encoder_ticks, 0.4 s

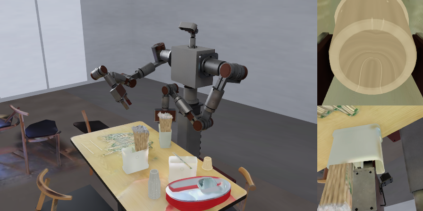R joints 163 -97 -101 -42 44 130 73, 483 -93 264, -42 35 -84, -64 -77 1, 82. L joints -103 -104 164 -110 -8 126 41, 288 71 86, 3 0 -100, -87 49 -3, 42. Camera 1325 1547 933, -52 -78 -34, -83 56 0
3905,948,901,1574,2551,3532,2879,82,880,869,3911,802,1956,3476,2511,42

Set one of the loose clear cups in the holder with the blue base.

3905,948,901,1574,2551,3532,2879,82,898,856,3896,805,1989,3483,2542,37
